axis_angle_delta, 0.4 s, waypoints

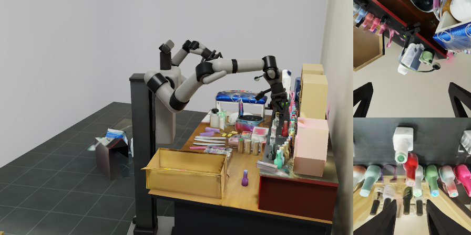R 618 -213 303, 31 -7 -95, 20 98 -1, 35. L 322 253 409, 79 2 -61, -33 85 -41, 90. Base. Camera 309 -1974 890, -10 93 -34, 99 11 0

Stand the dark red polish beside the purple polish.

right position: 2.0 -0.6 -6.5; rotation: -0.20 0.94 0.28 0.3; gripper: 3.6
left gripper: 8.9
base: 0.0 0.0 0.0
